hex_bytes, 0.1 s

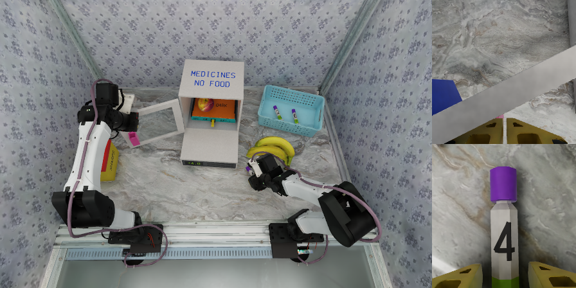R 172 964 385, -24 89 39, 85 0 52, 29. L -312 720 507, 4 86 50, 100 0 -9, 0. Camera 978, 0 86 50, 100 0 0

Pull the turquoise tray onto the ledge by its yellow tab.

84B7FD7517E37FE823ADC800800800800800800FFF
